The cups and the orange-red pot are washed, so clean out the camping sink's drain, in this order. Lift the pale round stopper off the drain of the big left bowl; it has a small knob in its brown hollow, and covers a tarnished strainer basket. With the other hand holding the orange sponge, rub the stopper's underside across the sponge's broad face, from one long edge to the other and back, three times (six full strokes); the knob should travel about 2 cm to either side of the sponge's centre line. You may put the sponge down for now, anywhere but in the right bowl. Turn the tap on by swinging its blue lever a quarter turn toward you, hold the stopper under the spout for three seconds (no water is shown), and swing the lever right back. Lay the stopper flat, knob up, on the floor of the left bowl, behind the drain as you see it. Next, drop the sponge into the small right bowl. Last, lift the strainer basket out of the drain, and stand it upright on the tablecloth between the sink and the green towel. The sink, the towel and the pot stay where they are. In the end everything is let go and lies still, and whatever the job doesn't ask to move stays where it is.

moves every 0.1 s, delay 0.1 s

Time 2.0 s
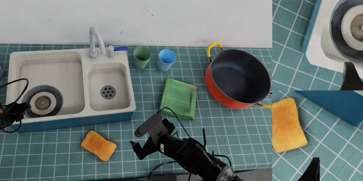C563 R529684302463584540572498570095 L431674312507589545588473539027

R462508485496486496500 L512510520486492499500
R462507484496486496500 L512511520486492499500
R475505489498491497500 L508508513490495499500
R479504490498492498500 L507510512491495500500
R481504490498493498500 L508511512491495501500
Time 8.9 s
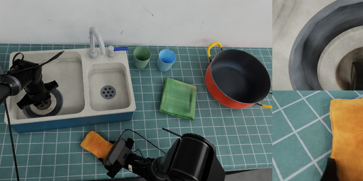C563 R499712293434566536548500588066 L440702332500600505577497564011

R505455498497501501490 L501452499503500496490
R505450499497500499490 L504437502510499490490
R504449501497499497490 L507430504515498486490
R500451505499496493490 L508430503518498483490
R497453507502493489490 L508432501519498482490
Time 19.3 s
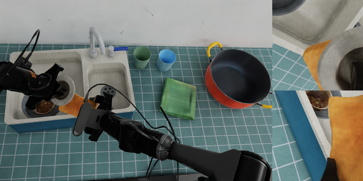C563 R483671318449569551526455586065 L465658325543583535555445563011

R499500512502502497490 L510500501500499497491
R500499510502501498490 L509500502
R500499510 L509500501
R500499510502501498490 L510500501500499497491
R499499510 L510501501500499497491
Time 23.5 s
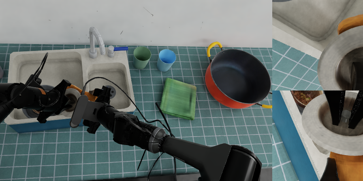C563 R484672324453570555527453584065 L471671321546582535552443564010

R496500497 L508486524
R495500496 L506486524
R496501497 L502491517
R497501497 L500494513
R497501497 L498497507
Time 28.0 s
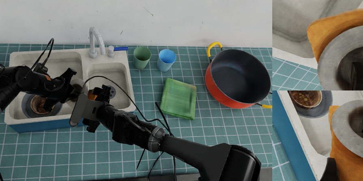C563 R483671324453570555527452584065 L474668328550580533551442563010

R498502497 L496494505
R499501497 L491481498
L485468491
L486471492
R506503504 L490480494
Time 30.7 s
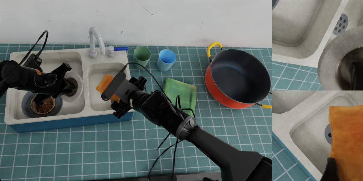C563 R510669333467581549555474579065 L471659329553576537560436548010

R536496517493514506490 L506509513511510499491
R534496517494513505490 L505509512511510499491
R534494518494513506490 L505509513511510499491
R535493520495514506490 L506509513511510499491
R533494519495513506490 L506509512510510499491
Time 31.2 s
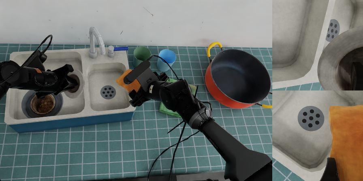C563 R528669341473584546573487567065 L472661334559570540566429525010

R533499520494513505490 L506510513512511499491
R533505521493513505490 L506510515514513499491
R523506516494509503490 L504509512511509499491
R518512514494507502490 L505509513511510499491
R515518514494506501490 L505510514512511499491
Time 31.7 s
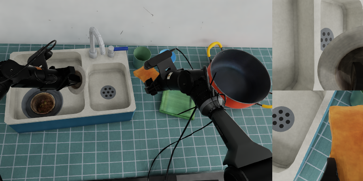C563 R540670348476587543584496555065 L474663338566563541568427502010

R512529515493504500490 L506511515515514499491
R508537515492502499490 L506511516516514499491
R503528512494501499490 L504508512511510499491
R499529512496499499490 L503508510509508499491
R496531513497498498490 L503507509508507499491
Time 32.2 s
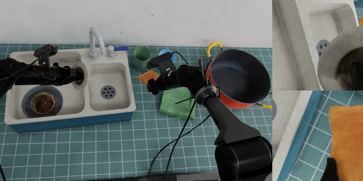C563 R544682351479592534585500552065 L475666344573556540566429478010

R495538513496498497490 L504506510509509499491
R495527511497498498490 L504505507506506499491
R496528508498498498490 L505504507507507498491
R496531507498498497490 L506504508508508498491
R497528506499498497490 L505504507507508498491
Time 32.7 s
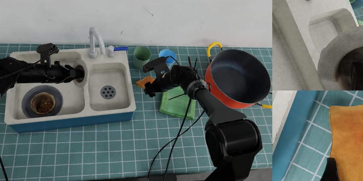C563 R544697353482595526585502553065 L475668348577551538564433462010

R498529502498498497490 L505504507507508498491
R500531499498499498490 L505504507508509498491
R501537497497499498490 L506504508509509498491
R502542495497499497490 L506504508509509498491
R501546495496499498490 L505504507507508498491
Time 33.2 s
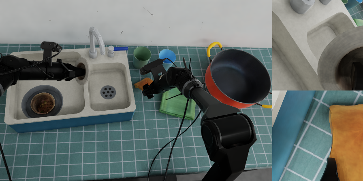C563 R544701353483595526584500555065 L476669351581547535559439447010

R501549496497500498490 L505503506506508498491
R501542498 L504503505505506498491
R500537498498501499490 L505502504504505498491
R499526498498502499527 L504501503502503498491
R497515502500501500527 L503501501
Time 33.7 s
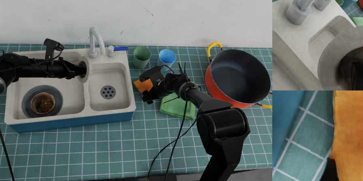C563 R545711351484596522583501556068 L477670353583545532555443438010

R497509503501501500523 L503501500
R497504502 L503501500
R498503500 L503501500
R499502499 L502501500
hold
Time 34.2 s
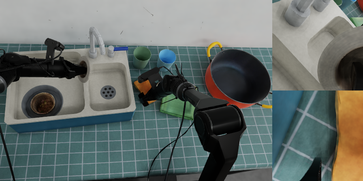C563 R544714352485596523584500555092 L478671354584544532553443438010

R501492496
R502483494
R504469493499503502460
R504459493498505504460
R504467494498504503460
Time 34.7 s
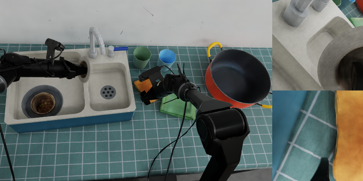C563 R544707350483596523585502553058 L478671354584543531553442438010

R504467502497509506460
R502465508496513509460
R500463513495518513472
R498463514495520515490
R498465515495520515500
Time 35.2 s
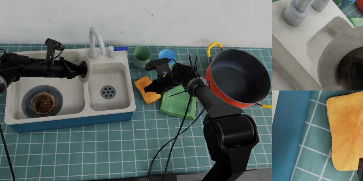C563 R544696354476595521592515536000 L478671354584543531553442438010

R497466514495520515500
R497468515494520515500
R496470514494520515500
R495472515493520515500
R494474515493520515500
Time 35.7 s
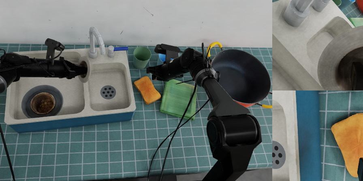C563 R542685360465591523594533510000 L478671354584543531553442438010

R492476517493520514500
R491477517492520514500
R489479518492520514500
R487481519492520514500
R485483520491520514500
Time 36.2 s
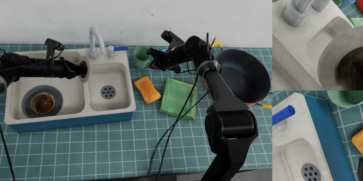C563 R537676369455585526583551476000 L478671354584543531553442438010

R483484521491519514500
R480487521490518514500
R477488521490518514500
R475490521490518514500
R475491520490518513500
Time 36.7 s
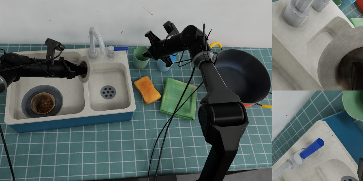C563 R531672378449581529564558450000 L478671354584543531553442438010

R482493514493512509500
R484493511494510508500
R485493510495508507500
R487493510495509507500
R488494509495507506500
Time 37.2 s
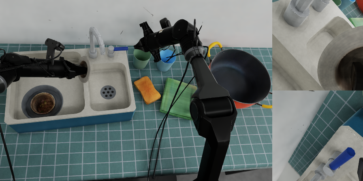C563 R523671384445577532546560434000 L478671354584543531553442438010

R492495505497504504500
R493495503497503503500
R493495503498503503500
R492494504498503503500
R493494504498503503500
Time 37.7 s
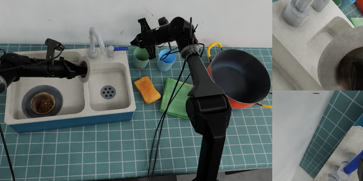C563 R520671388444576533536558427000 L478671354584543531553442438010

R493494504497504503500
R495495502498502502500
R497496500
R499496498
R500496498
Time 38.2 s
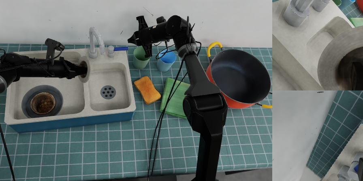C563 R518671389443575534531558425000 L478671354584543531553442438010

R500496498
R500496498
R500497498
R501498499
hold
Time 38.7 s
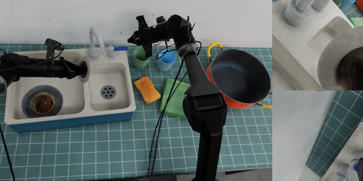C563 R518670389443575533532558425000 L478671354584543531553442438010

hold
hold
hold
R497505504
R493511509
R487520515
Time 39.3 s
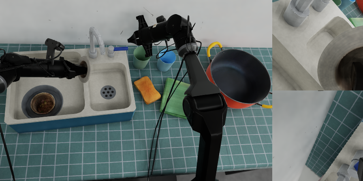C563 R518670390443575534532558425000 L478671354584543531553442438010

R483528518
R482528516
R485523514
R493514501
R500507488
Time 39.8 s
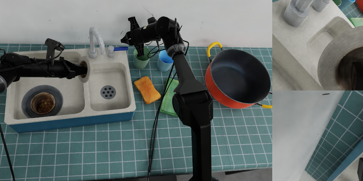C563 R511680395443576533533557425000 L478671354584543531553442438010

R504503478
R503498475
R499498472
R495501469
R490503470
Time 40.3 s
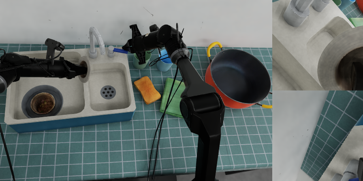C563 R514680386444576534532558425000 L478671354584543531553442438010

R484504471
R479504476
R476503480
R476503484
R478503487
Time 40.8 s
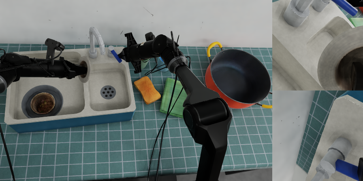C563 R507680376444575534533558426000 L478671354584543531553442438010

R485502491 L506500502
R491502495 L512501504
R495502496 L521503508
R496502496 L530504510
R502501497 L534505512
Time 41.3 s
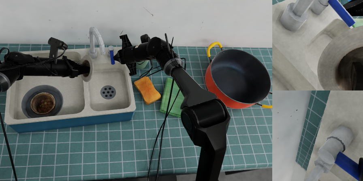C563 R505680375444575534533558425000 L481671355585543531552443437010

R508501497 L535504513
R515497497 L528503511
R519492497 L522503509
R522487496 L513501506
R520486495 L506500504
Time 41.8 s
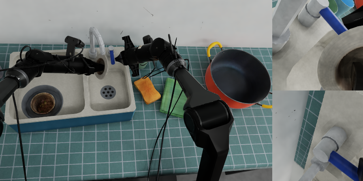C563 R509678373444575534533558426000 L493673360585543531552442437010

R516487494 L503500502
R513490494 L502500502
R511492495 L502500502
R510494495 L502500502
R509494496
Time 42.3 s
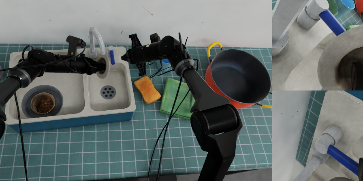C563 R513674372443575534533558426000 L493673360585543531553442438010

R509494496
R510494496
R508496497
R507498498
R505500499
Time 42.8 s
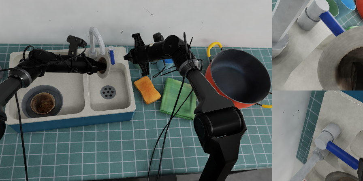C563 R515672371443575534533558426000 L494673360584543532553442438010

R504500499
R504500500
R504500500
R503500500
R502500500
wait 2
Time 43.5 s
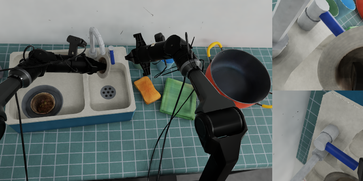C563 R516672371443575533533558425000 L494673360584543532553442438010

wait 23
L491498497
L483496494
R494501499 L471494489
R487501499 L462490486
R484501498 L462489486
R474501499 L460492487500500503491
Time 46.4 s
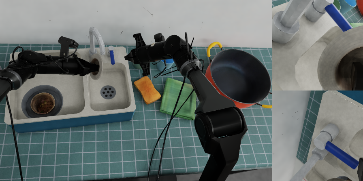C563 R514672370443575532532557425000 L484671357584544532554442439010

R467502501 L458495488498498506491
R466502502 L460497489497498507491
R466505503 L459502493494494511491
R466507504 L457507495492492515491
R469513509 L458511499491490518491
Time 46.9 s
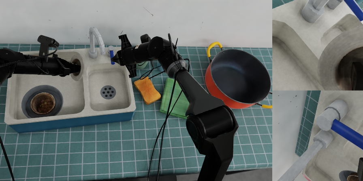C563 R502672368443575532533557425000 L470670354578553534562446443010

R472519513 L460511504492489520491
R478521514 L462511507492488520491
R482520513 L463511508492487520491
R497512510 L463511508492487521491
R508505507 L464513508492487521491
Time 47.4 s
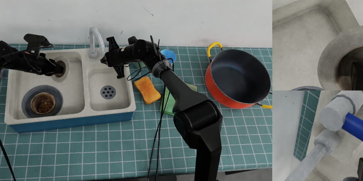C563 R493680370443576532533556424000 L455674355555576535582459459010

R520501506 L466516506491488521491
R528501506 L467517505490488520491
R532501509 L466517505490488520491
R533502511 L466516505490488521491
R531503514 L469514504491489519491
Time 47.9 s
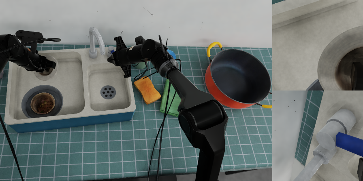C563 R501680373443575533532558425000 L442679358526592531596481478010

R529503516 L473512503493491516491
R521503513 L482508501495494511491
R515503516 L490504500497497506491
R511503518 L496501499499499503491
R509502519 L498500499
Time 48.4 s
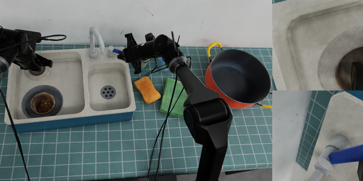C563 R509680377443575532533557425000 L434682359507597525599496487010

R508502517 L498501499
R507502512 L498500499
R506502512 L498500499
R506502513
R506501514
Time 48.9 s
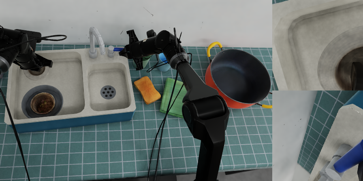C563 R511680381442575532533557425000 L434682359507597525599497487010

R507501515
R506501514
R506500513502503499500
R506499513503503499500
R506498513503504500500
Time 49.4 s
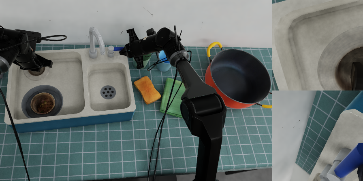C563 R511681382442576529534555424000 L434683358506597525599497487010

R506498513504503499500
R506498513504503499500
R505498512504503500500
R505497512504503500500
R505497511504503500500
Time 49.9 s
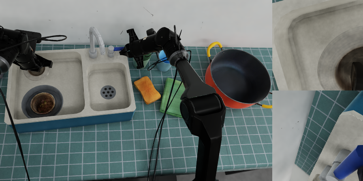C563 R511681382442577528535554424000 L434683358506597525599497487010

R505497511504503500500
R505497511504503500500
R505496511504503500500
R504496511504503500500
R504496511504503500500
R504496511504503500500
R504496511504503500500
R504496511504503500500
R504496511504503500500
R506496504504503500500 L501508502498500500491
R507495497504503500500 L501515505497500500491
R511490493504502500500 L501528509494500500491
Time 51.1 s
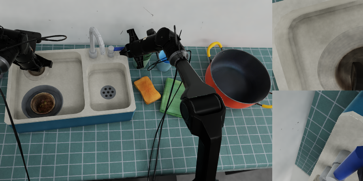C563 R511681382443577529534555423000 L434683358506597524599497487010

R513484487503501500500 L502537512492500501491
R517476480502498500540 L502536510493500501491
R519471474502495499540 L502532507495500500491
R511479474499493499540 L501520504
R510490472500488495540 L502514505499500500491
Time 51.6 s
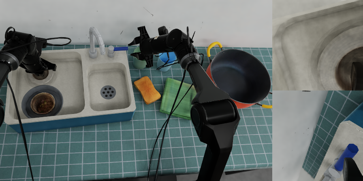C563 R522671382445574540532562429045 L434696361505599514599497488010

R510498469500482492540 L502513506
R513502468502478488528 L502511506
R515503469504477487511 L501507505
R515505469504476486500 L501505505
R514506470504476486500 L501506505
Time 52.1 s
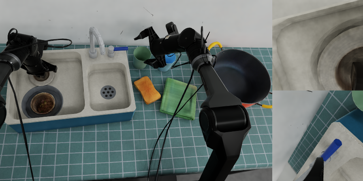C563 R529669378448576538551564442088 L434698361505599514599497488010

R513507470504476486500 L501505505501500499514
R511508470503476486500 L501505504500500499512
R510511470503476486500 L502505503500500499509
R508513469502476486500 L501503502
R507516469502475486500 L501495501501500500500
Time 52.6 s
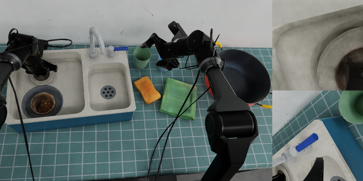C563 R537669374453581536574558467088 L434699362505599515599497488021

R506518469501475486500 L501486501502500500500
R504520469501476486500 L502479498504499499509
R503522469500476486500 L502472496505499499509
R501524469500476485500 L504473488506496500505
R499526470501476485500 L507478482506494500500
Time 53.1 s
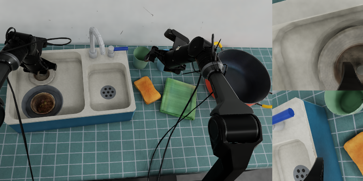C563 R543675367460587531590543494088 L434695362506598518599496489030

R496528470500476485500 L512485473505492500500
R494529471500476485500 L515489468506490501500
R494530471500477485500 L516490466507489501500
R495530470500477485500 L515490466507489501500
R495531471500477485500 L513489469507490500500
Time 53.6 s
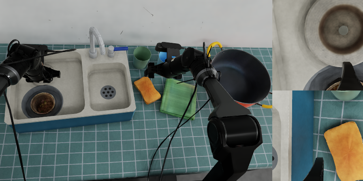C563 R545687361472592527595521524088 L441690349501596526600498502030

R495533471499477484500 L512490470506490500500
R494539475499478485500 L511491473506491501500
R493544477499480486500 L510491475505492501500
R493537480497485490500 L506493483504494501500
R492538484496490494500 L505493486504495500500
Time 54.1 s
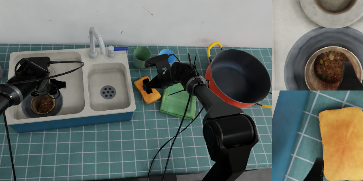C563 R545698357482594528589503546088 L445688339497595532599499513030

R491537488495493497500 L504494488503496500500
R491537489494495498500 L504494487503497500500
R492531487494496498500 L503494490502497501500
R491526486494497499500 L503494490503497501500
R491522486494497499500 L503494489503497501500
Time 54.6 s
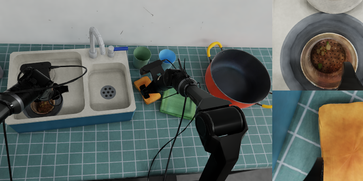C563 R545709358485595528586498551088 L448687335495594535598498519030

R491521485493497499500 L502495488502497501500
R491518484493497500500 L501495491
R492514484494497500500 L501495492502498501500
R493510485494497500500 L501495491
R494507485494498500500 L501496490502498501500
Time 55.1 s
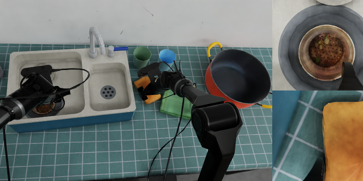C563 R544713359485595528586498552088 L449687332494593537598498522030

R494507484494498500500 L501496490502497501500
R494507484494498500500 L500495490502497501500
R494506484494498500500 L499495492
R495506484494498500500 L498496495
R496506486495499500500 L498496496
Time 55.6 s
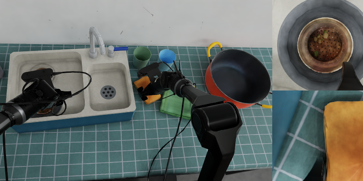C563 R543714358485595527585499552088 L451686329492592538597498525030

R498504491497499500500 L497497496
R499501496 L497497496
L497497497
L498497497
L498498498
